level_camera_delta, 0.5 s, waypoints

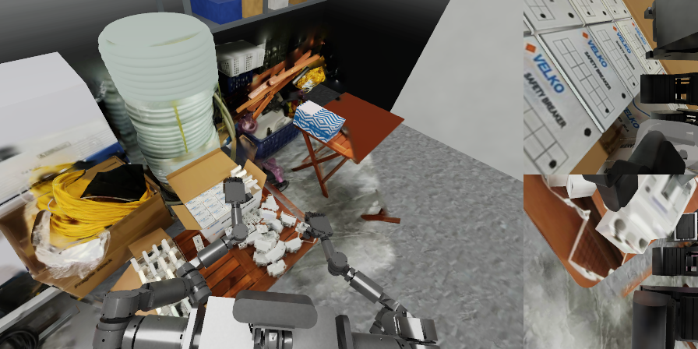R 292 1166 588, -25 96 10, -40 0 -92, 31, tips -59 -71 133, -70 -118 137, -38 -117 124, -6 -90 64. L -118 1022 731, -13 94 31, -52 -33 79, 0, tips -61 106 96, -55 109 109, -27 121 113, -11 105 33. Camera 1254, 2 77 64, 100 -3 0

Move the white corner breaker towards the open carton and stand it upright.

R500503499500500501484t501501500i500501500m500500500 L500503501500500500500t500500500m500500500r500500500
